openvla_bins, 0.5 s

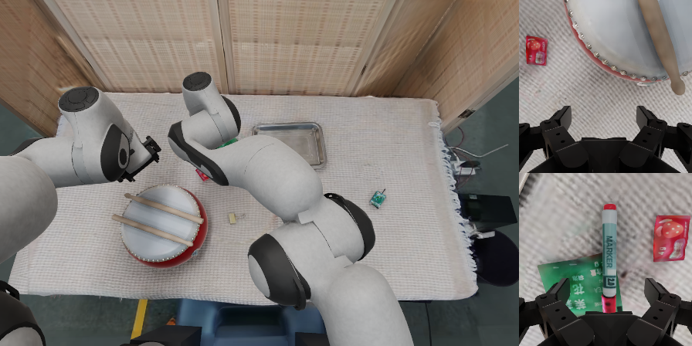R -157 -93 961, -3 38 92, -80 55 -25, 85. L -335 -13 805, -3 37 93, -70 66 -29, 76. Camera 889, 2 -38 -92

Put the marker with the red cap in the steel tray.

130 133 127 129 128 127 134 128 128 128 128 128 128 228
